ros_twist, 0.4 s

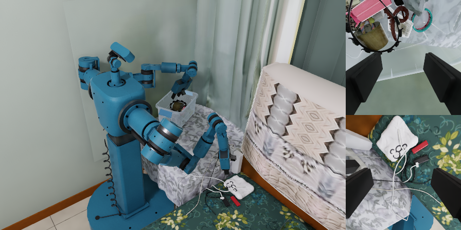R 385 -418 169, 25 -1 -97, -66 -73 -16, 72. L 570 288 203, -18 38 -91, -98 -19 11, 52. Camera -543 -1209 1314, 48 67 -56, 81 -59 0

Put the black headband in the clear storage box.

right_twist: {linear: {x: 0.000, y: 0.000, z: 0.000}, angular: {x: 0.00, y: 0.00, z: 0.00}}
right_gripper: {position: 0.072}
left_twist: {linear: {x: 0.003, y: -0.004, z: 0.101}, angular: {x: 0.01, y: -0.01, z: 0.00}}
left_gripper: {position: 0.072}
